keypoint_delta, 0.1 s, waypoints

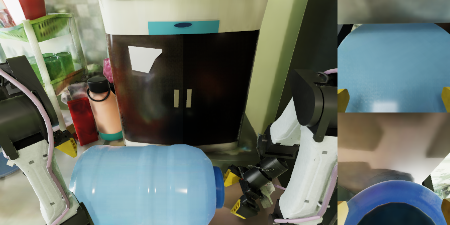R 175 564 423, -62 78 0, -1 -1 -100, 94. L -302 427 429, 47 88 -1, 3 0 100, 94. Camera 645, -2 52 86, 100 3 0

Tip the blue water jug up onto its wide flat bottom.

R481543501447444498449444498 L514511497510494502514494502
